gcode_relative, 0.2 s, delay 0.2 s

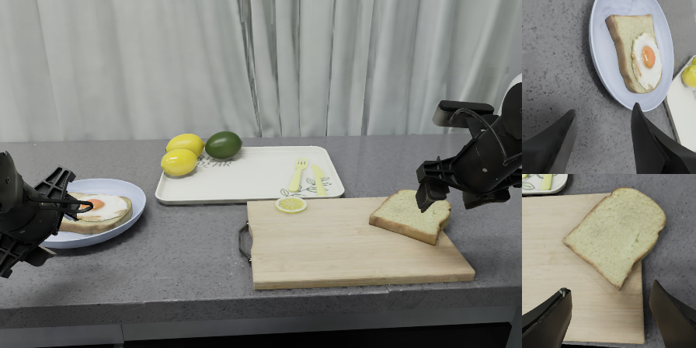R 279 -261 110, 57 8 -82, 0 -100 -10, 64. L 278 291 86, 70 0 -72, 63 -48 61, 47. Camera -273 59 426, 90 -8 -43, -9 -100 0

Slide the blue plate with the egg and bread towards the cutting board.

T1 G91 G1 X16.1 Y-9.3 Z-4.2 A-0.2 B3.3 C-1.9 S53.8
T2 G91 G1 X9.3 Y3.3 Z-5.0 A-4.3 B2.4 C5.5 S33.4
